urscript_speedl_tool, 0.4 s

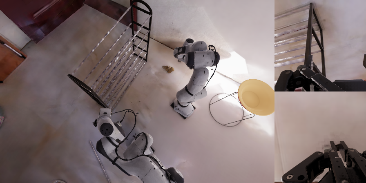R 488 1394 855, 1 100 0, -85 1 52, 14. L -269 1053 170, -32 88 35, -75 -2 -66, 88. Camera 1456, 0 95 33, 100 0 0

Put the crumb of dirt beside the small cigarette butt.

speedl(in_tool([-0.003, 0.000, 0.064, 0.01, 0.02, 0.02]), a=5) # right
rq_move(255) # right
speedl(in_tool([0.000, 0.000, 0.000, 0.00, 0.00, 0.00]), a=5) # left
rq_move(0) # left
